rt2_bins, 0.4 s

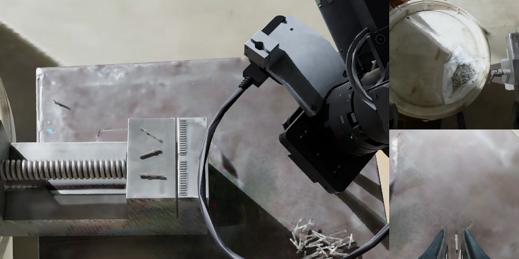R 353 -100 16, 27 31 -91, 76 -65 0, 15. L 273 348 310, 49 -2 -87, -2 -100 1, 98. Camera -2 -1 707, 47 -1 -88, 0 -100 1

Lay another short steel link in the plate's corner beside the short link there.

0 128 128 129 129 129 129 229 128 128 128 128 128 128 0
